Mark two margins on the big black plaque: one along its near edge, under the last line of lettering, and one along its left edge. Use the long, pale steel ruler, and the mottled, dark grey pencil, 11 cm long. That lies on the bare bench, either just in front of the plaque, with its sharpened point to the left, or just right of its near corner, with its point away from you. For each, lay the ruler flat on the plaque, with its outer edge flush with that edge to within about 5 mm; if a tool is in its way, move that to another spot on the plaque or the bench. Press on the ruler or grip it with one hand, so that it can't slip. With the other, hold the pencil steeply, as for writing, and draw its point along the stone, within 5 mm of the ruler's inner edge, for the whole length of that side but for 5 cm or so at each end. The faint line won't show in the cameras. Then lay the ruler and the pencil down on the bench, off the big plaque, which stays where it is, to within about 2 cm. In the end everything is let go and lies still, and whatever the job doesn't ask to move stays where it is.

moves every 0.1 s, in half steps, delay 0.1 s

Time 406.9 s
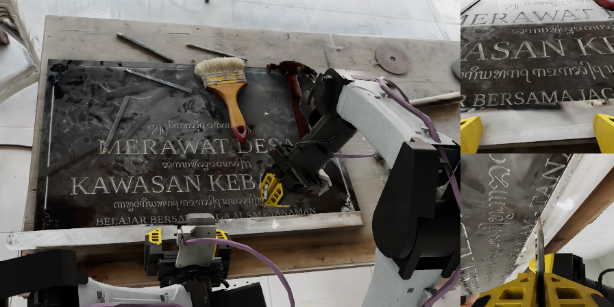C557 R552658323458581459546480414006 L515668311491543590600500510084

R586510496510492489496 L469614461455506518500
R586510496511492489496 L469614461455506518500
R586510496513494488496 L469614461455506518500
R586510498513494488496 L469614461455506518500
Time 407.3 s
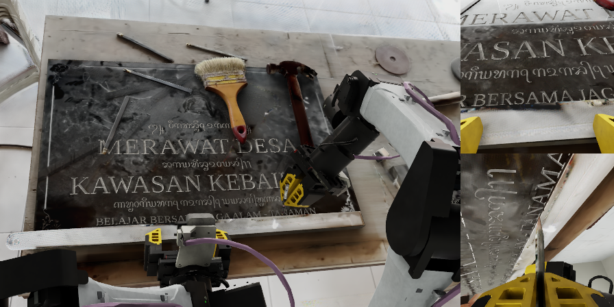C557 R561658324457582462545483412006 L515668311491543590600500510084

R586510498514494490496 L469614461455506518500
R584510498514494490496 L469614461455506518500
R584510498514494490496 L469614461455506518500
R586512498516492490496 L469614461455506518500
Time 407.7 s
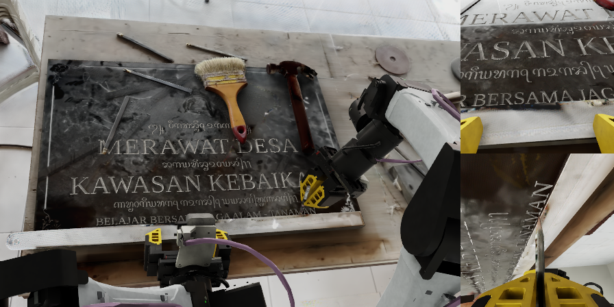C557 R570658325455583466543487411006 L515668311491543590600500510084

R587512499516494490496 L469614461455506518500
R589512501517494487496 L469614461455506518500
R589512501517494487496 L469614461455506518500
R592512502519494487496 L469614461455506518500
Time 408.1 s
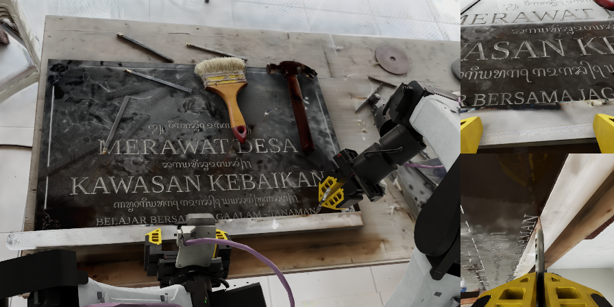C557 R579658325452583472541493409006 L515668310491543590600500510084

R592512502519494485496 L469614461455506518500
R594512504519494485496 L469614461455506518500
R591512500519494485496 L469614461455506518500
R588510497515496488496 L469614461455506518500
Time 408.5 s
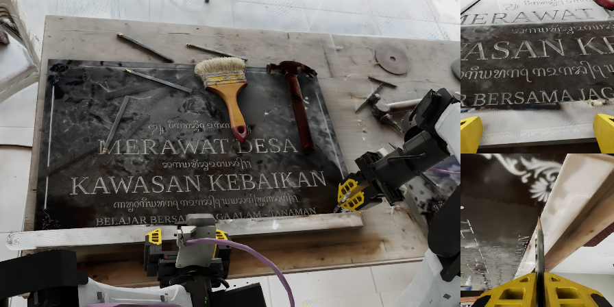C557 R589658326452585479539499408006 L515668310491543590600500510084

R569504509513496494496 L469614461455506518500
R554498523509498502496 L469614461455506518500
R528480521509496504496 L469614461455506518500
R506464509509496504496 L469614461455506518500
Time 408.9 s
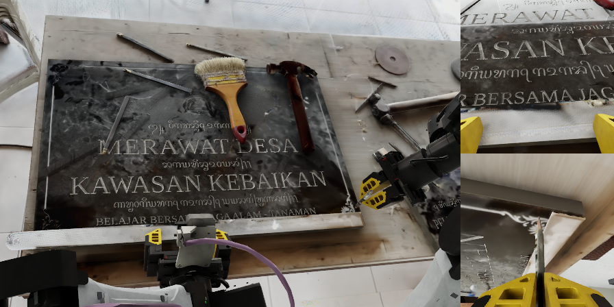C557 R599658330455588486538505408006 L515668310491543590600500510084

R494444491511496503496 L469614461455506518500
R490428486515498502496 L469614461455506518500
R491430488515498500496 L469614461455506518500
R494442491513498501496 L469614461455506518500
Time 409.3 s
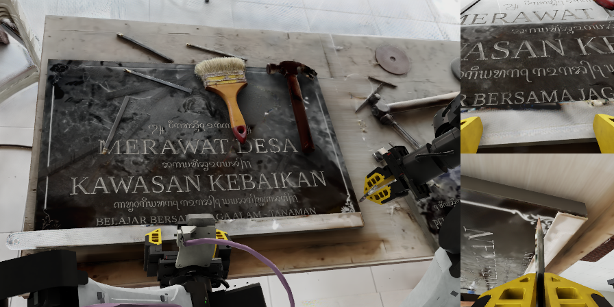C557 R599653330455589488540507408006 L515668310491543590600500510084

R494462491507498502496 L469614461455506518500
R494476491505498505496 L469614461455506518500
R494478491503498505496 L469614461455506518500
R495480491505500505496 L469614461455506518500
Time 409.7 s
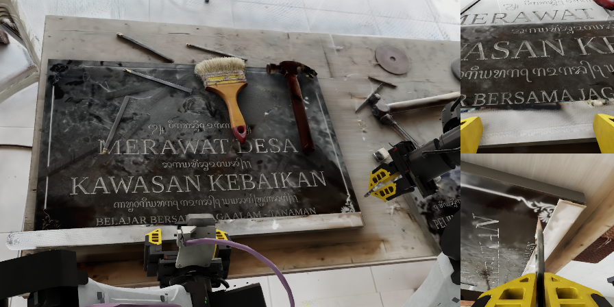C557 R598651330456589489540509409006 L515668310491543590600500510084

R496480493 L469614461455506518500
R498484494 L469614461455506518500
R498490494 L469614461455506518500
R498500494 L469614461455506518500
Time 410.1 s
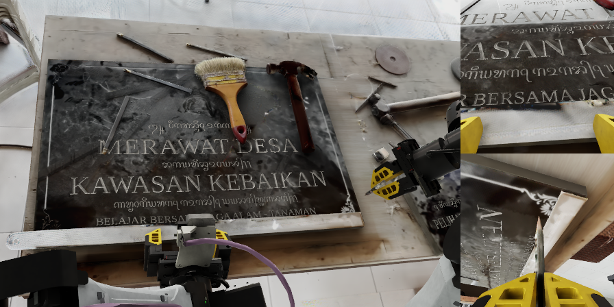C557 R598648330455589492540512409006 L515668310491543590600500510084

R499506496 L469614461455506518500
R499506496 L469614461455506518500
R499506498 L469614461455506518500
R500504500 L469614461455506518500
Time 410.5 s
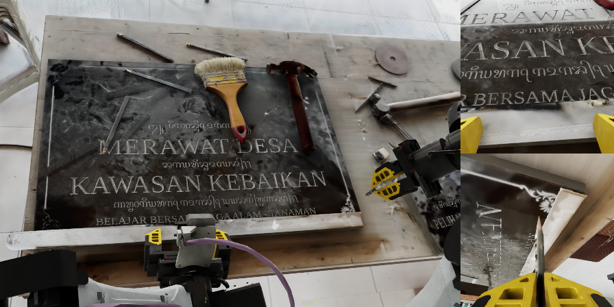C557 R598648329454588491540512409006 L515668310491543590600500510084

L469614461455506518500
L469614461455506518500
L469614461455506518500
L469614461455506518500
L469614461455506518500
L469614461455506518500
L469614461455506518500
L469614461455506518500
L469614461455506518500
L469614461455506518500
L469614461455506518500
R501494502504494499496 L472600466461506517500
R500488500506490498496 L478584473466504513500
R497476497514480496496 L484562479475504509500
R494466493519470495496 L489540489485502504500
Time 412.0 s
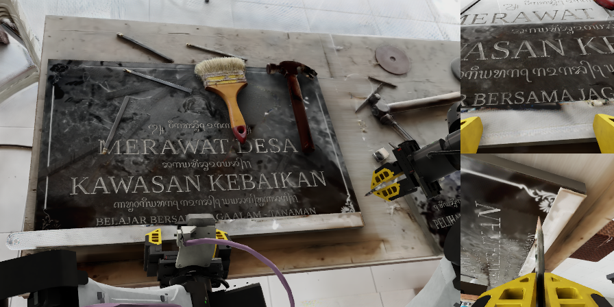C557 R598648329454588491542513410006 L515668310491543590600500510084

R491454488529456492496 L495512495494500500500
R488442485537446490496 L501480504505496495500
R487446481542438487496 L505456509509496494500
R481456476542432487496 L506430513512496493500
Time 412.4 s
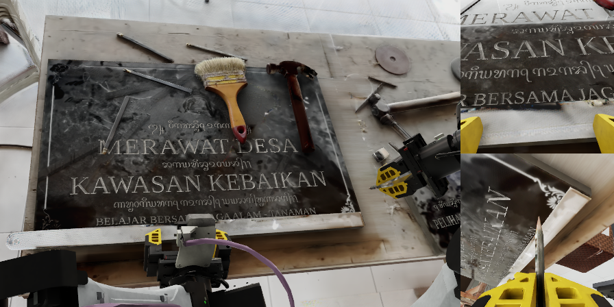C557 R597641328458591498559525423006 L515668310491543590600500510084

R481470476540428485496 L510406514508502498500
R485476481539426483496 L513384517502508501500
R488480487540426481496 L518370522492518508500
R488480487540426481496 L523368525485524514500
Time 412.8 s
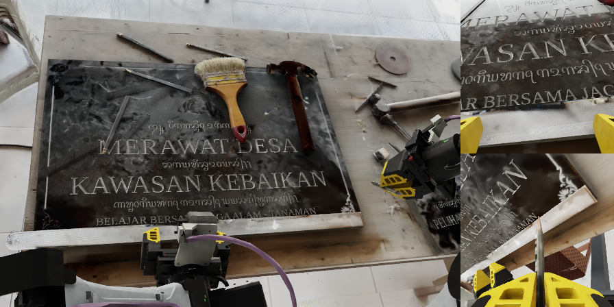C557 R594636325463593503581533452006 L515663310492548587600506505084

R488480487540426479496 L523388525477534523500
R489478489539426477496 L520414521471542531500
R489480490539424475496 L519438518468548534500
R489480490539424475496 L522444519468552534500
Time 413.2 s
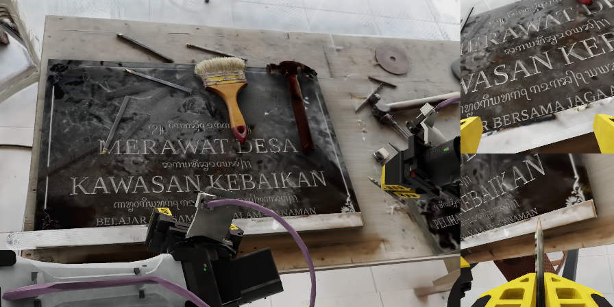C557 R592632322469595509594532487006 L517656312499564577597520485084

R489480490536424474496 L526446518470558529500
R489480490536424472496 L527442517471562524500
R490480492533426470496 L527444517474566519500
R490482492532428471496 L530440519475568515500
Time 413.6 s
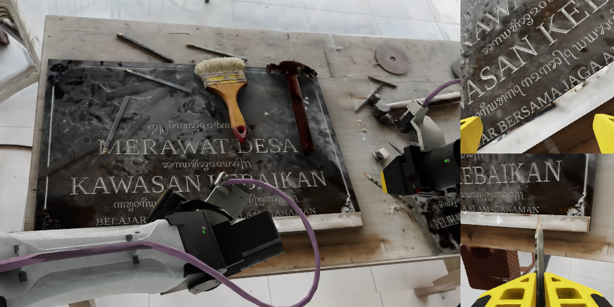C557 R589628319476596515595520525006 L518657313505580559584529454084

R492484494528436474496 L532442518478572510500
R495488495525444477496 L534444518481574507500
R498494499520458480496 L534454518482576503500
R498496501514468484496 L534464518484578502500
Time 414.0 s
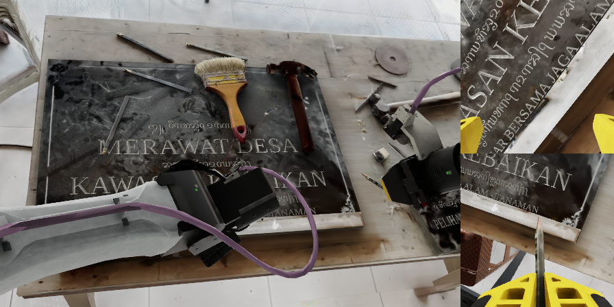C557 R588625318480596521586507550006 L520655313515591539562522425084

R499500502510478489496 L535486513481576499500
R499502504506486492496 L533510508479576499500
R501502502505490495496 L529526499481566497500
R501502502505494495496 L526526495482558494500
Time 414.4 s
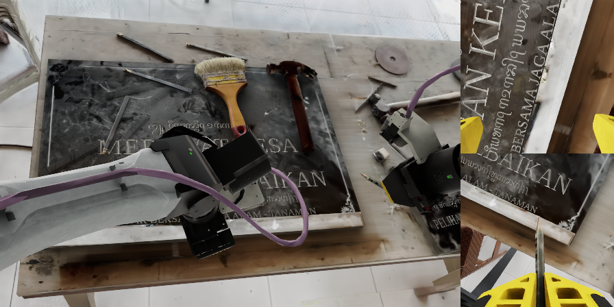C557 R588625318481596522582503557006 L522659313523596516533508406084

R499502502505494495496 L526514497489542490500
R499502502503496495496 L528506503495530489500
L526490512503518487500
L524480520507512488500
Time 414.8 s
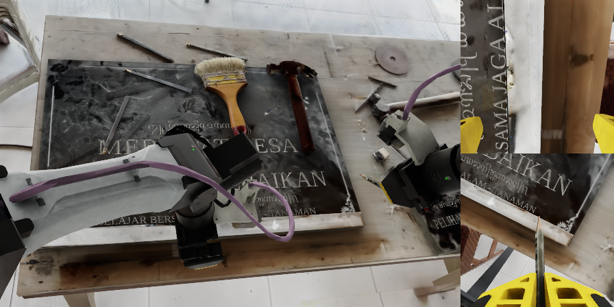C557 R588625318483596523581501559006 L522666309524597501516497401084

L521476525510506489500
L518476530512504491500
L518476530512502491500
L517476533512500493500
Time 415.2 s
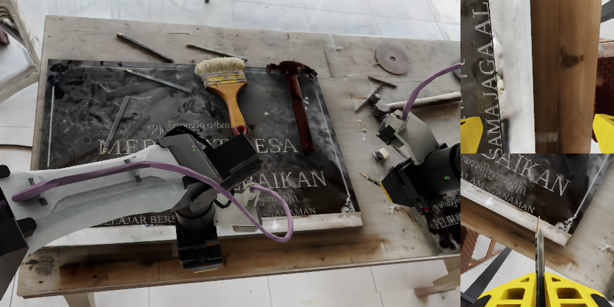C557 R588626318483596523581500559006 L523665308526597499514496401084

L516478529512500493500
L514482523511500493500
L508492514508500498500
L503494510506498498500
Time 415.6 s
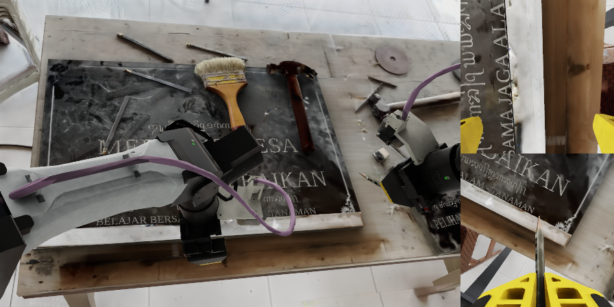C557 R588626318483596523581500559006 L525663311529596502513498401084

L502496508
hold
hold
hold
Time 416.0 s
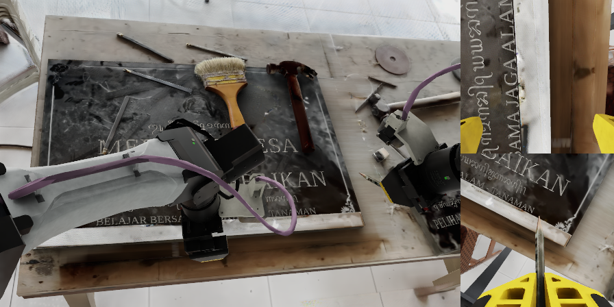C557 R588626318483596523581500559006 L525663312529595504513501401084

hold
hold
hold
hold
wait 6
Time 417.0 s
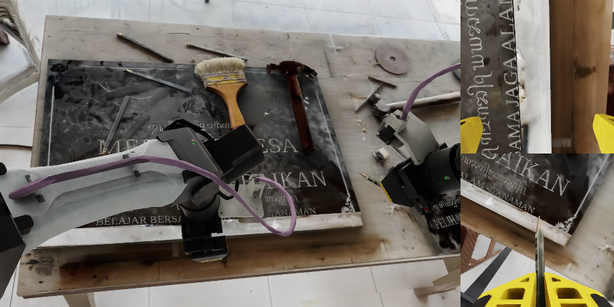C557 R588626318483596523581500559006 L525663312529596504514500401084

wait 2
L500496500500500500461
L500496500500500500461
L500496500500502500479
hold
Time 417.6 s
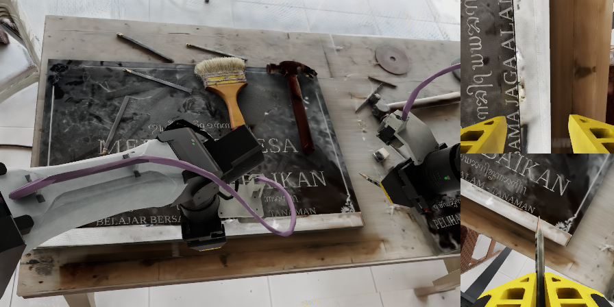C557 R588626318483596523581500559006 L525663312529596504514500401046

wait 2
L500498500
L502500499
L502510501
L505518505
L505526505
L508532506
L505538505
L503544503
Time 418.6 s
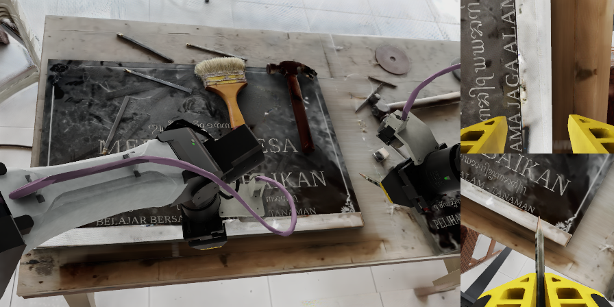C557 R588626318483596523581500559006 L526663313530595505514501401046

L501550502
L501550502
L500546500
L500540500
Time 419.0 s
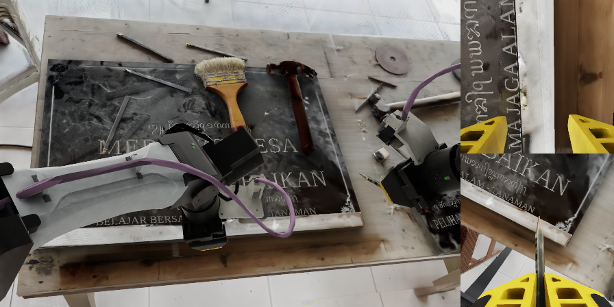C557 R588626318483596523581500559006 L526666313530595505514501401046

L500536500
L500534500
L498534501
L498534499
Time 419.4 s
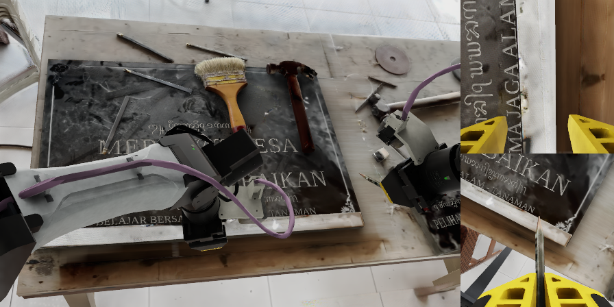C557 R588626318483596523581500559006 L526666313531595506514501401046

L498534499
L495530497
L498518499
hold
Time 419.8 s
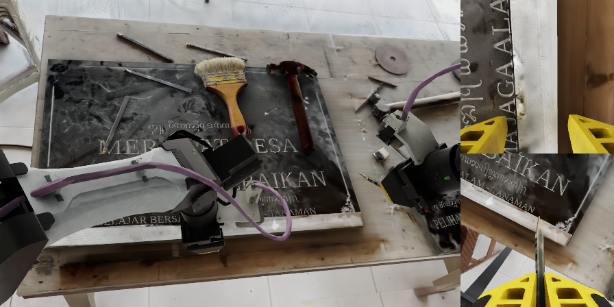C557 R588626318483596523581500559006 L526670313529596504514500401046

hold
hold
L499504498
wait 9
L499502498500498500460
